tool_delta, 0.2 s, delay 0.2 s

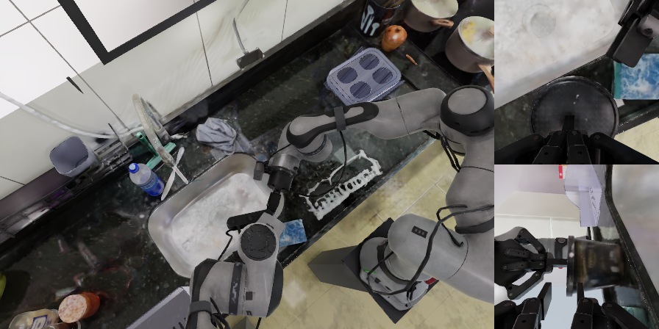R 63 937 122, -32 3 -95, 0 100 3, 32. L 24 926 29, 1 100 -3, 98 -1 20, 0. Camera 1027, 0 95 32, 100 0 0

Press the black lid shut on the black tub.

R502501495499499501499 L495501516500503499500
